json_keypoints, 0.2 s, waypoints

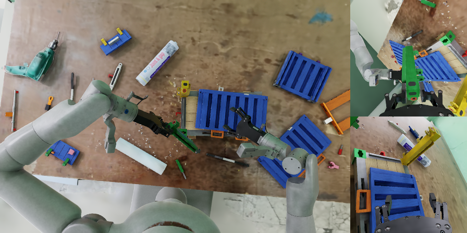R 404 -147 148, 44 81 -40, 77 -10 63, 71. L 327 69 264, -14 -75 -64, 57 47 -68, 24. Camera 265 32 1150, 12 2 -99, 16 -99 0
{"right": {"points": [351.7, -243.9, 196.3, 369.3, -142.6, 119.6, 439.0, -151.9, 176.7]}, "left": {"points": [344.4, 159.5, 341.4, 339.6, 79.4, 249.5, 314.8, 58.8, 279.2]}}

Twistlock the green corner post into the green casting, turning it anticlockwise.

{"right": {"points": [351.7, -243.7, 196.5, 369.2, -142.6, 119.6, 438.9, -151.8, 176.7]}, "left": {"points": [344.1, 138.3, 350.8, 333.6, 61.7, 258.6, 319.9, 52.5, 269.9]}}
